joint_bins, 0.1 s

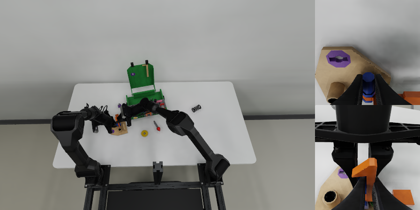R joints 45 152 -117 73 51 -108, 307 223 63, -22 84 -50, 96 27 4, 7. L joints 2 106 -43 -36 31 -73, 289 253 26, 9 -30 -95, 96 28 0, 12. Camera -126 -9 991, 50 -1 -87, -2 -100 1

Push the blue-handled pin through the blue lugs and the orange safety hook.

127 128 129 128 128 128 52 128 128 128 128 128 128 63
